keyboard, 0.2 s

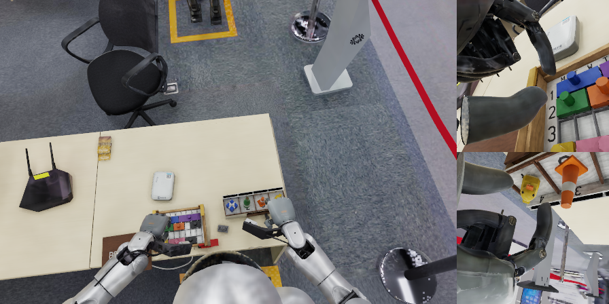R 136 1192 372, -6 98 18, -50 -18 85, 29, tips -50 146 34, -13 179 84, -19 120 31, -40 123 35, -59 115 34. L -246 1221 306, -4 100 6, -20 5 -98, 19, tips 45 -120 83, 40 -147 118, 16 -111 61, -1 -116 67, -23 -112 66. Camera 1305, -1 89 46, 100 2 0

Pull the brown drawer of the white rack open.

R> d4 f10 s13 i2 e5 j2 z3 L> z5
